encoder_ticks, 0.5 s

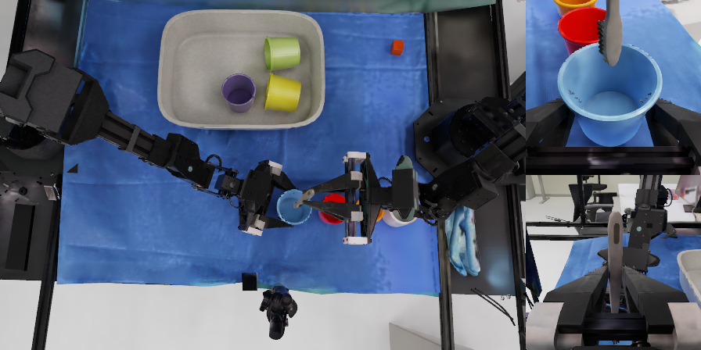R joints 45 -3 56 55 -63 -30, -160 -105 222, 1 100 -1, 100 -1 1, 10. L joints -16 33 22 0 -32 -1, -159 -91 43, -25 -88 -41, -96 27 0, 59. Camera -270 -28 896, 21 0 -98, 2 -100 0
2561,2010,2680,2669,1333,1709,10,1867,2421,2299,2051,1681,2039,59

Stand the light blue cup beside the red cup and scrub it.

2572,2022,2690,2672,1310,1725,0,1869,2448,2284,2057,1667,2035,18
